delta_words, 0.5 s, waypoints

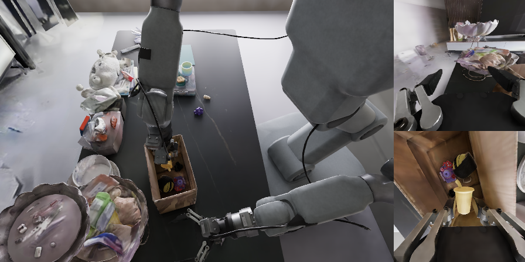R -109 779 391, -1 100 -1, -100 -1 7, 39. L -71 714 96, -95 26 -20, -21 -3 98, 100. Camera 894, 0 83 56, 100 0 0

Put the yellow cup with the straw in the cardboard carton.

R down 34 away 2 tipaway 0 close 39 L open 1
